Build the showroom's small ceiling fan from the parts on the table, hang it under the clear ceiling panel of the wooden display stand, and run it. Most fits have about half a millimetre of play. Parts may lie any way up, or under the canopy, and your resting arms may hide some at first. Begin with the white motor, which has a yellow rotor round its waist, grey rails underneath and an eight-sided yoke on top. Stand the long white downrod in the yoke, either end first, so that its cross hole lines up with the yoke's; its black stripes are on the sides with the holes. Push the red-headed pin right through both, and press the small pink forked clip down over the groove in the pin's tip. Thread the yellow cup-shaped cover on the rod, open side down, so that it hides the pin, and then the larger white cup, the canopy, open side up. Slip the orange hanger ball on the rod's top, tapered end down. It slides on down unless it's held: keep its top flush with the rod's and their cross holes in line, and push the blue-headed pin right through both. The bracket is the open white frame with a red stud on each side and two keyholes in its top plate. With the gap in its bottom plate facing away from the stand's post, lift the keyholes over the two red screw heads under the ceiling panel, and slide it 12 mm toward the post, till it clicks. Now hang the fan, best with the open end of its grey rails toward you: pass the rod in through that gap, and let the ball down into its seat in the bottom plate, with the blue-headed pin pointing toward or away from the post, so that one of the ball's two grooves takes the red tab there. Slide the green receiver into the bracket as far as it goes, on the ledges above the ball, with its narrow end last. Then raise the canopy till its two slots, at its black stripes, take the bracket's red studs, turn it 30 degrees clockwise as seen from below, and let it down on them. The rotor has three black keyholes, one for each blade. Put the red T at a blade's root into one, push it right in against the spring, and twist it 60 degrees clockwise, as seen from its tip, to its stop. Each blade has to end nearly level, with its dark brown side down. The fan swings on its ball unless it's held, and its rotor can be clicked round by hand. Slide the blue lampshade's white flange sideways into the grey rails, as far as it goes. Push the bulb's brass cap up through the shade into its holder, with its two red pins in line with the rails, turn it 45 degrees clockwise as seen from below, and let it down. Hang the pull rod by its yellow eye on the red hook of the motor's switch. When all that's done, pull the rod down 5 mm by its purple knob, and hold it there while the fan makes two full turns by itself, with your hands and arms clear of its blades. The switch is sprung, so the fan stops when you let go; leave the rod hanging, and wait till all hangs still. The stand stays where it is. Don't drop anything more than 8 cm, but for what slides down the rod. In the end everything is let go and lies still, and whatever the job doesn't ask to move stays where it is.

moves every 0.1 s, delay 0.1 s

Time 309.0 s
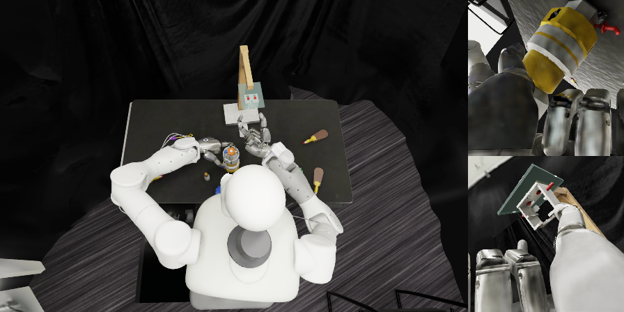C570 R520723373488428568599499517065e596767276 L494794357562571468546500589092e411719302

L506511494
L504508496
L504508496
L505508496
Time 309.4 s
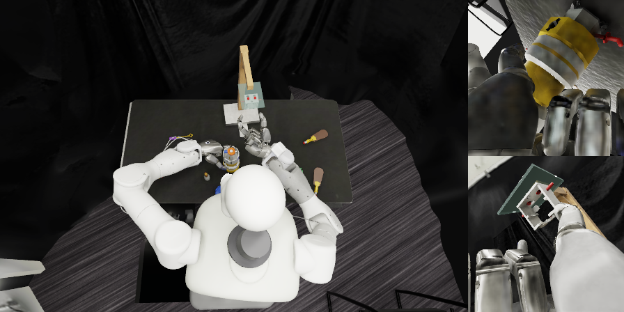C570 R520723373488428568599499517065e596767276 L496798355562571468546500589092e412721302

L503506497
L501503499500500500496
L501503499
L502503499500500500491
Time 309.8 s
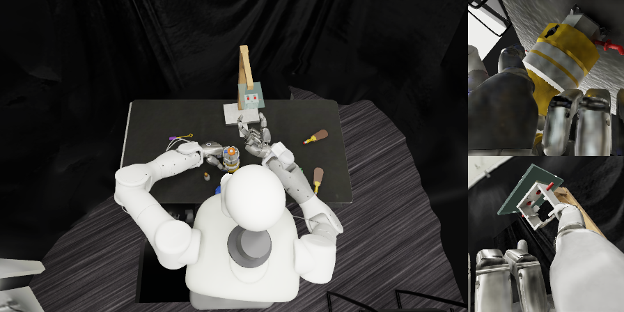C570 R520723373488428568599499517065e596767276 L497800354562571468546500589091e413722302

L502502499500500500492
L501501499500500500460
L500501499500500500460
L500501500500500500460
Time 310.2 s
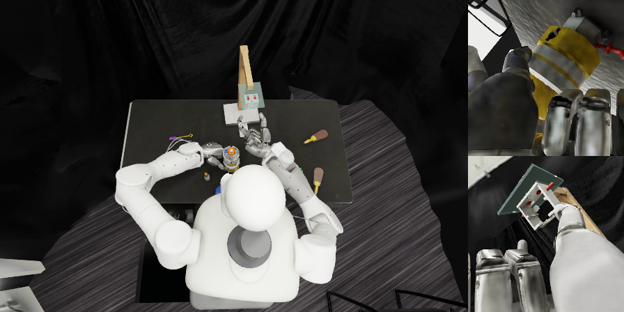C570 R520723373488428568599499517065e596767276 L497801354562571468546500589075e413723302

L500500500500500500460
L500500500500500500460
L500495500
L500488500
